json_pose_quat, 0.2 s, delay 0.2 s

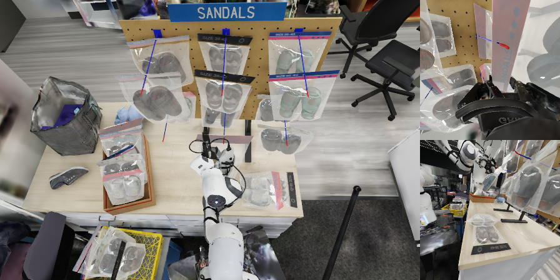R 581 -121 453, 94 -19 -27, -25 13 -96, 50. Camera 10 -1 1447, 48 -12 -87, -35 -94 -6
{"arm": {"position": [0.581, -0.121, 0.453], "rotation": [0.401, -0.483, 0.634, -0.452], "gripper": 0.050}}

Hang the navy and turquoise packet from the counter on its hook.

{"arm": {"position": [0.618, -0.136, 0.452], "rotation": [0.402, -0.485, 0.633, -0.450], "gripper": 0.010}}
